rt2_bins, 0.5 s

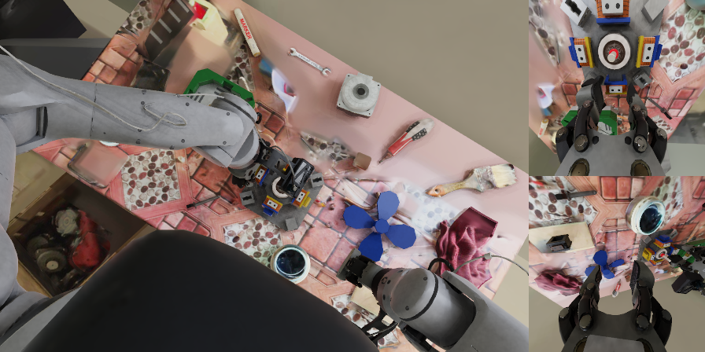R 263 -148 140, 0 29 -96, 0 96 29, 52. L 328 106 52, 2 -26 -97, -100 -3 -1, 37. Camera 198 8 1078, 13 8 -99, 54 -84 0

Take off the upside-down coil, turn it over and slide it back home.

0 128 128 128 128 128 128 143 128 119 128 128 128 128 255
